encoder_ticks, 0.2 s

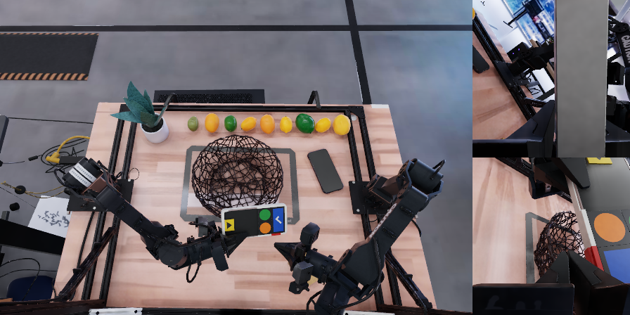R joints 51 104 81 -44 66 24, -203 -97 234, 45 81 -39, 77 -13 62, 0. L joints -37 109 61 50 -58 -56, -177 -2 250, 34 -94 1, -52 -18 83, 13. Camera -308 14 1038, 41 1 -91, 1 -100 0
2633,3233,2973,1542,2793,2315,0,1623,3291,2737,2615,1391,1411,13

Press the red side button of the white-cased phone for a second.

2633,3232,2952,1570,2804,2301,0,1623,3291,2737,2615,1391,1411,0
